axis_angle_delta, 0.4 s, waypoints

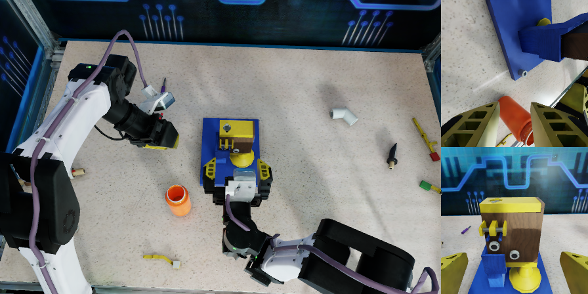R 321 5 132, 100 2 0, 2 -100 -1, 91. L 366 160 122, -11 -60 -79, -23 -76 61, 29. Camera 34 34 826, 43 1 -90, 4 -100 1

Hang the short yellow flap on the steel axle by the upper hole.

right position: 0.0 0.0 0.0; gripper: 9.1
left position: 2.5 2.7 -1.5; rotation: 0.43 0.43 0.79 30.8; gripper: 2.8
